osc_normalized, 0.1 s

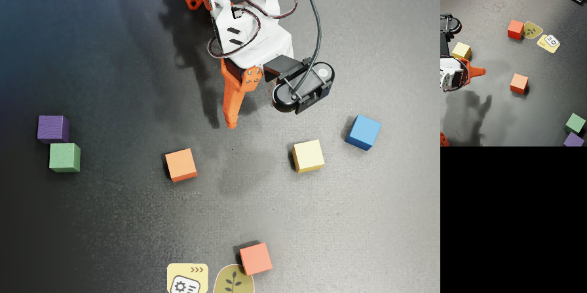R 165 65 65, 45 20 -87, -59 80 -12, 47. Camera 355 48 707, -21 -4 -98, -8 100 -2

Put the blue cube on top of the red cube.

[0.008, 0.086, -0.006, -0.007, -0.004, 0.106, 0.18]
